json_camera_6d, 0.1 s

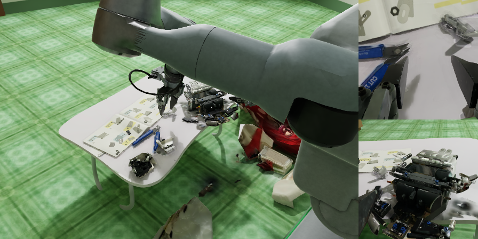R 190 -94 1149, -80 -10 60, 56 -47 68, 101. L -43 -31 1134, -18 65 74, 70 -45 56, 45. Camera 716, 0 -80 -60
{"right": {"position": [0.190, -0.094, 1.149], "rotation": [-0.216, -0.876, -0.431, 0.564, -0.472, 0.677], "gripper": 0.101}, "left": {"position": [-0.043, -0.031, 1.134], "rotation": [-0.696, -0.616, 0.370, 0.695, -0.448, 0.562], "gripper": 0.045}}

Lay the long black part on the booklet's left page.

{"right": {"position": [0.190, -0.094, 1.149], "rotation": [-0.216, -0.876, -0.431, 0.564, -0.472, 0.677], "gripper": 0.101}, "left": {"position": [-0.011, -0.032, 1.143], "rotation": [-0.729, -0.586, 0.354, 0.663, -0.476, 0.578], "gripper": 0.046}}
